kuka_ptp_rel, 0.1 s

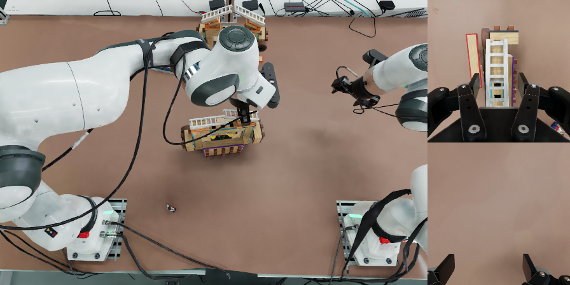R joints -92 66 109 -152 -75 112 95, 419 -410 202, 25 5 -97, -49 -86 -17, 88. L joints -36 9 -24 -108 0 124 23, 308 -28 293, 1 -14 -99, -99 -12 1, 55. Camera -49 58 1044, 33 1 -95, 1 -100 -1

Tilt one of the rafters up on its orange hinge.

L: PTP_REL {A1 -0.15, A2 0.41, A3 0.11, A4 -0.28, A5 0.17, A6 0.66, A7 -0.12}
L: GRIP(55.1)
